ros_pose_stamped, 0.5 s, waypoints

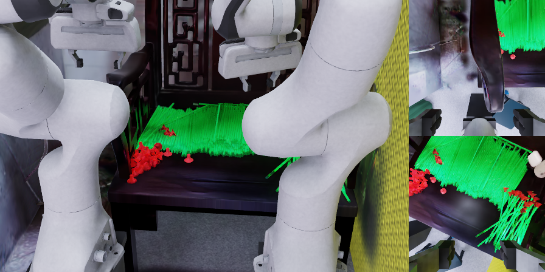R 354 -127 256, 4 0 -100, 44 -90 2, 49. L 285 244 320, -3 0 -100, 0 -100 0, 78. Camera -796 -128 766, 86 10 -50, 12 -99 0
right_pose: {position: {x: 0.3539, y: -0.1270, z: 0.2555}, orientation: {x: 0.974, y: 0.226, z: 0.018, w: 0.005}}
right_gripper: {position: 0.0486}
left_pose: {position: {x: 0.2852, y: 0.2439, z: 0.3200}, orientation: {x: -1.000, y: -0.001, z: 0.013, w: 0.001}}
left_gripper: {position: 0.0780}

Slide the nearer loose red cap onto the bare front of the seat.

right_pose: {position: {x: 0.3708, y: -0.0607, z: 0.2043}, orientation: {x: 0.930, y: 0.366, z: 0.009, w: -0.001}}
right_gripper: {position: 0.0339}
left_pose: {position: {x: 0.2778, y: 0.2552, z: 0.3197}, orientation: {x: -1.000, y: 0.003, z: 0.014, w: 0.004}}
